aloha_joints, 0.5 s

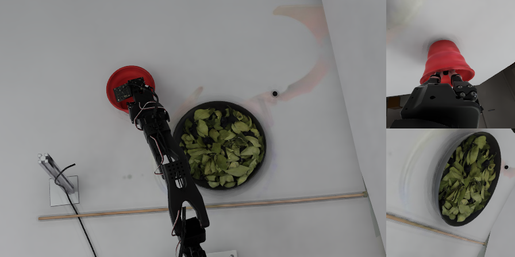R joints -14 47 -57 31 89, 382 104 93, 60 25 -76, -19 97 17, 9. Camera -146 27 1358, 33 -4 -94, -12 -99 0
[-0.244, 0.815, -0.987, 0.547, 1.550, 0.08]

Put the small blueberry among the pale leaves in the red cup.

[-0.241, 0.827, -1.031, 0.570, 1.557, 0.06]
